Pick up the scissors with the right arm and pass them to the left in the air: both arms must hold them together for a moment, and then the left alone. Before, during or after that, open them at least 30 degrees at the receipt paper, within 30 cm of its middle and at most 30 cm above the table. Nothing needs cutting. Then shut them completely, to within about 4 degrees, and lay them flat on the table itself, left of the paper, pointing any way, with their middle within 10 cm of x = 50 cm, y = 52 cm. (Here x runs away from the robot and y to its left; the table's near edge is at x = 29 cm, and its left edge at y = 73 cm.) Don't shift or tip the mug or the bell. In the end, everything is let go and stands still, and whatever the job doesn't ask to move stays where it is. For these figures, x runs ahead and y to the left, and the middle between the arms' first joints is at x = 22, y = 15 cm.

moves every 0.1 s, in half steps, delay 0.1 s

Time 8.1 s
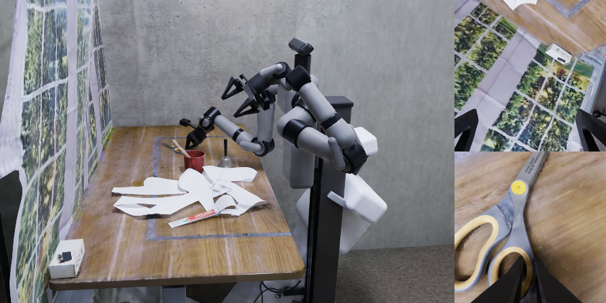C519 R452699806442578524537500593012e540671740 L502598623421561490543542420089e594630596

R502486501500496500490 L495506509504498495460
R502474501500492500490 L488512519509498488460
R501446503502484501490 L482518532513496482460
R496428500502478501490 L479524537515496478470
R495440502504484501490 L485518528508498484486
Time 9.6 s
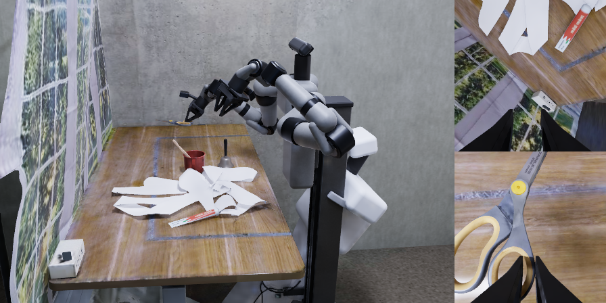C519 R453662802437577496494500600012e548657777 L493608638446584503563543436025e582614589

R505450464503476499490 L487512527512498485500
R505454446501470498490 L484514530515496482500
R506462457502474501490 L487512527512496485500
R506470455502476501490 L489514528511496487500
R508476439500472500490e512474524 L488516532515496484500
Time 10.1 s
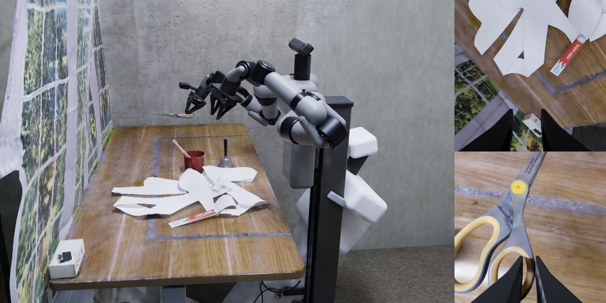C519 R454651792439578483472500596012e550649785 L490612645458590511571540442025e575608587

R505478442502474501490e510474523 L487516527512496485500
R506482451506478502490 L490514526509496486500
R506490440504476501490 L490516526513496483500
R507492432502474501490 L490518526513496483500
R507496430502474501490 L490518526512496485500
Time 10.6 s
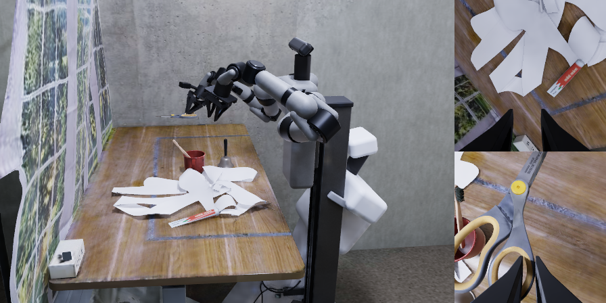C519 R456647777444577470452499588012e552646789 L488616651470593520578536448025e570602587

R508500424500472500490 L492520527512496485500
R509500420500472500490e502474518 L492522527513496483500
R504498450500482500490e504472519 L494516517509496488500
R503494458505484504490 L494516517509496488500
R502498445503480503490 L494518521512496485500
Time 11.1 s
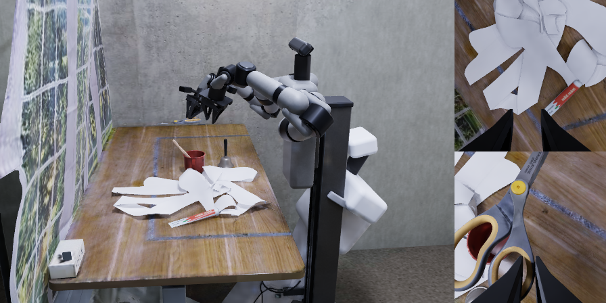C519 R458648760453578458434501576012e552642791 L486620657480594528583532453025e565599588

R507502430502474501490 L492522527513494483500
R503500458504486501490 L495516518506496489500
R503500454502484501490 L495516518506498489500
R503500441501480503490 L494518521512496485500
R506498423501474503490 L493524525513494482500
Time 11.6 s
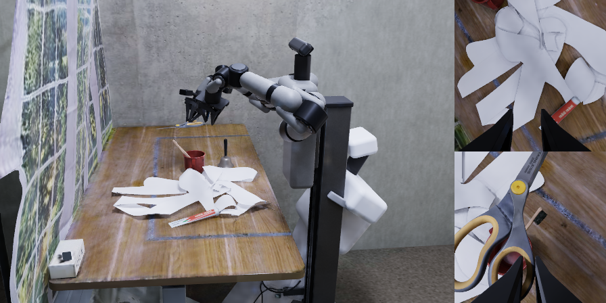C519 R460649746460578451423501564012e551635795 L485623662488593535587527458025e560596589

R499496457503484503490 L496518516509496488500
R501496458503484503490 L496518516508496490500
R503496441501480503490 L496520522511496487500e483482504
R507498426501474503490 L494526526511494483500e478478507
R499492457502484505490 L497510518505498491500
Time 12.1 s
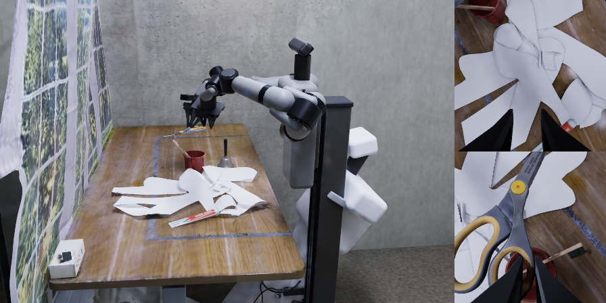C519 R462650730471578445412501548011e546624798 L484629667499590544591519464025e556594590

R499490457502484505490 L498504521507500494500
R502496439501480503490 L494512521511496489500
R504494427501476503490 L494520526513496483500
R490478458501486509490 L500522517507498488500
R488476453498486510490 L497520518506496489500e485484507
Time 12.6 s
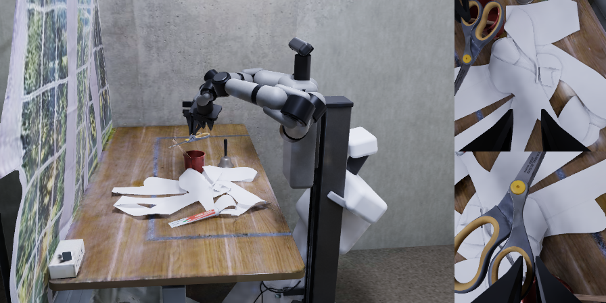C519 R465652716482579441405502532011e538613798 L483631673506586550593513466025e552592592

R498490437500480504490e460498476 L497520525511496487500e482480508
R510494424497476501490e455502472 L498520527510498485500
R497478447498484506490 L500508522507500492500
R490480458499488508490 L498508516507500494500
R503494458499486502490 L499510515507498494500
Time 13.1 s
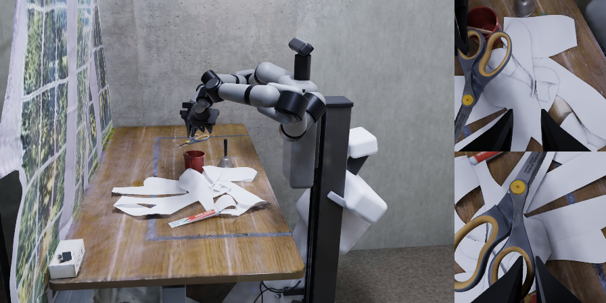C519 R465650704488578439402499519011e530613793 L483635677513582556595506469025e547589593

R507498460498488499490e477490483 L499514515507498492500
R499494470499492502490e482482487 L499512513507498494500e489484506
R495490474500492504490 L498510510505498493500e491480507
R496488477499494504490 L501502509
R500494478499494502490 L502496511502502501500
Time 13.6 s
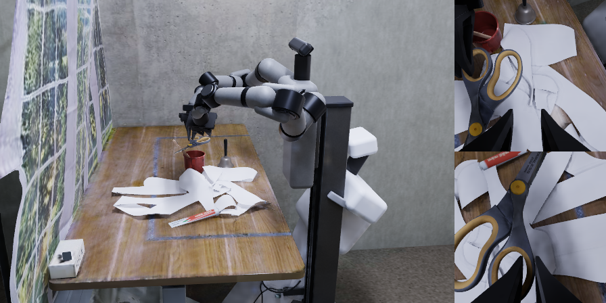C519 R466651696493578438401500511011e526612789 L482639679517578560596501472025e545588594

R503498480499494502490 L499500508504502500500
R503496482499494502490e489480494 L501504509503500497500
R501496481500494500490e489476494 L499506508e492486505
R496492488 L498504506503500497500e494486504
R493490495
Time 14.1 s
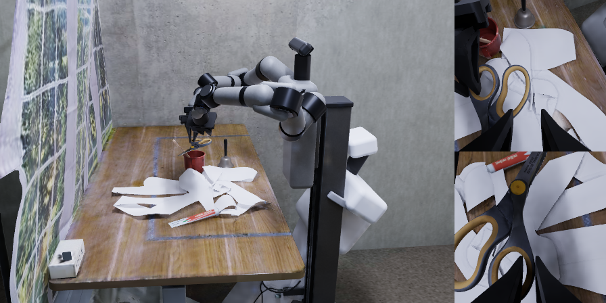C519 R467651692497578438400501506011e524611788 L482639681518576562596499472025e544587595

R497494497 L502494505
R497496497 L501496503
R497496497
R497494497
R497494497
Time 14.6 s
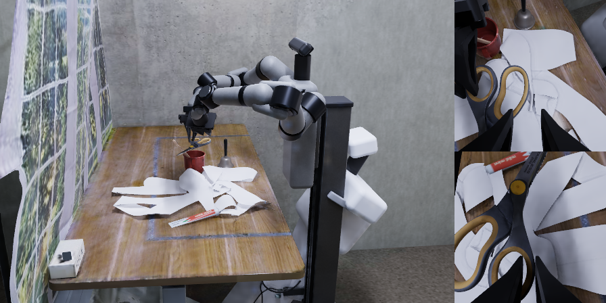C519 R466651692497578438400500506011e523610787 L482639681519576562596500472025e544586595

R499498497
hold
hold
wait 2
L504512512
L506526524500498500500
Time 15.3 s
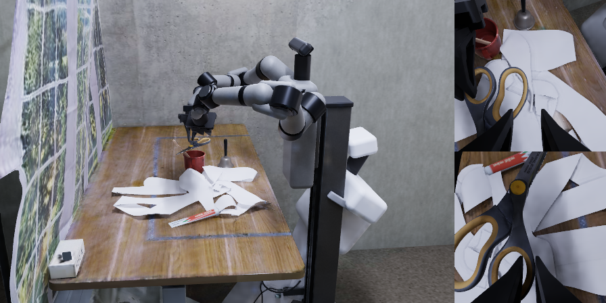C519 R466650692496578438400499506011e523610787 L482639682518576562596500472025e543586596

L509534531
L511538528
L508528518
L508522514e490490509
L506520513e490488509
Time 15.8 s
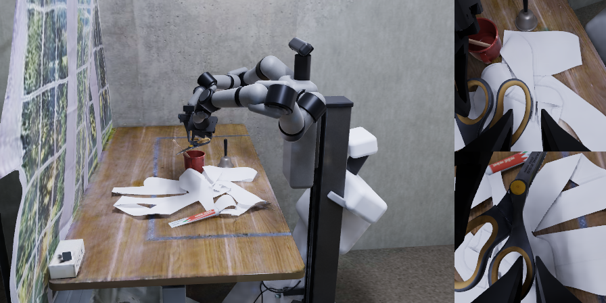C519 R466650692496578438400499506011e523610787 L483645687518576563596501472025e540586598

L506520511
L504514512500498500500
L505512510
L505514508
L505516508
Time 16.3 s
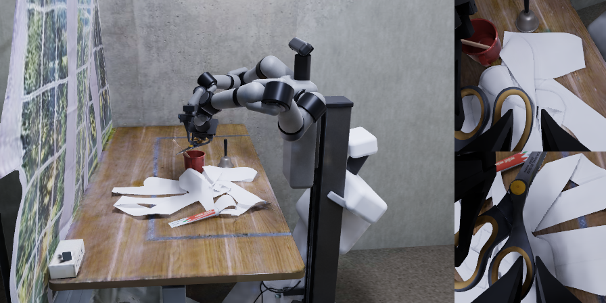C519 R466650692496578438400499506011e523610787 L483648690517576563596501473025e538584599

L507518509e490492509
L506514507498500499475e493492506
L504508500498500499475
L499500497500500500488
L500502500500500500490
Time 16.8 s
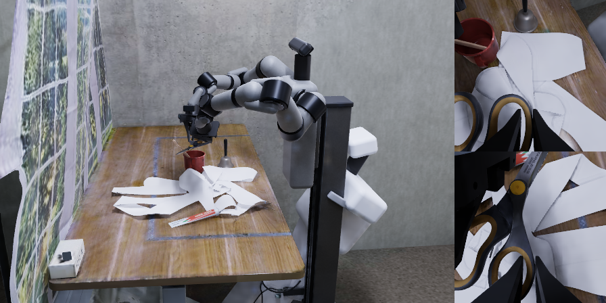C519 R466650692496578438400499506011e523610787 L484650691518576563596500473010e537583601

L498502499500500500490
L501502498500500500490
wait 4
R496500500500494500490 L503500497500506500490
R492500499500488500490 L507500494500512500490
R486498497500478500490 L514500486500522500490
R484500496500472500490 L517500483500526500490
R488498498500478500490 L513500488501520498490
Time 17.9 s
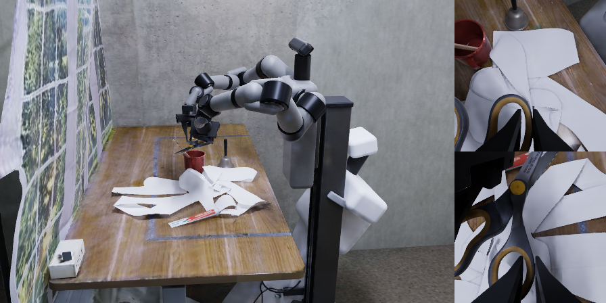C519 R464650691502578437400499495011e522610786 L486650689524577560593500463010e537584600

R490498498500484500490 L508500490501516498491e493490506
R490500498500484500490 L509500488501518498491e493488508
R489500496500482500490 L509500486500520500491
R489496496500484500490 L506498489500518500491
R491498496500484500490 L506498489500516500491
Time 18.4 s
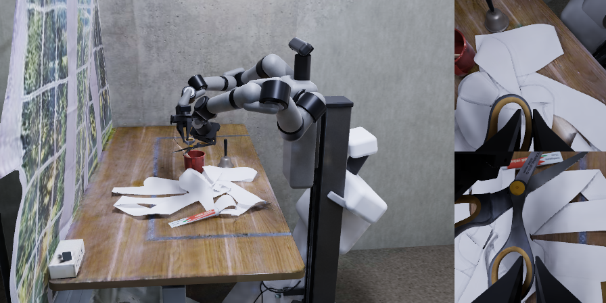C519 R461650691512577438402499480011e519610784 L488650686533576556586500449010e536583601

R494502498503484499490 L508500490500516500491
R499502497503490499490 L506502496501510498491
Le495490507
Le498488506
hold
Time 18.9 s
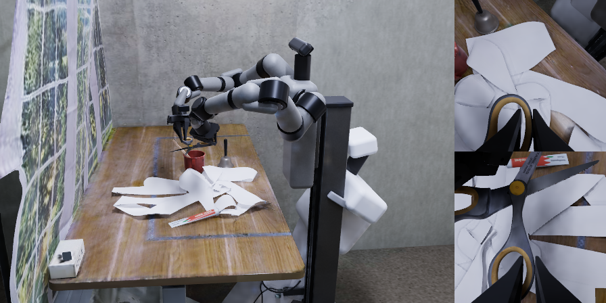C519 R460650690516578439404499472011e517610782 L489650685537576553581500442010e535583601

hold
hold
R506500502500506500490 L499500504500492500491
R507500503500514500490 L496500509500486500491
R516500504498528499490 L489500517500474500491
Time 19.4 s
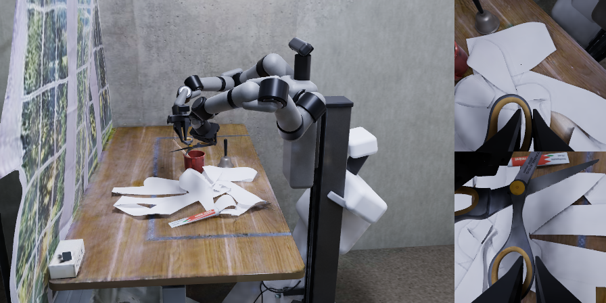C519 R460650691515578440403499474011e518610782 L489650685536576554583500444010e535582602

R519502507498532499490 L486500520498468499491
R517500506498524499490 L492500516500476500491
R511500504500520500490 L489498513500482500491
R509500504500520500490 L487498512500480500491
R512500502500520500491 L487500512500480500491
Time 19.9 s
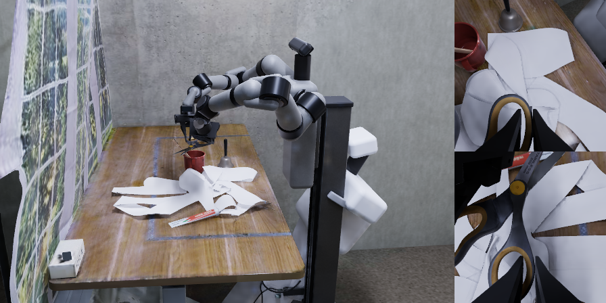C519 R464650692502578438400499495011e522609786 L486650689525576560593500462010e536581601

R513500505500520500491 L489500511497482501491
R507500503498512499491e508486507 L493500506497488501491
R507502503498510499491e508482507 L493500506497488501491
R510500502500514500491 L491500507500484500491
R506500502502512501491 L493500506500490500491
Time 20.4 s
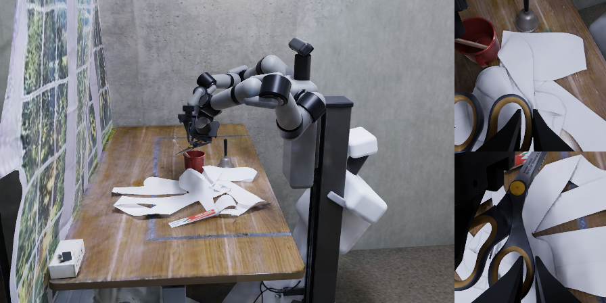C519 R466650692495578437400499508011e523608788 L484650692516576563597500475010e536580602

R504502501
L496500500
hold
hold
hold
hold
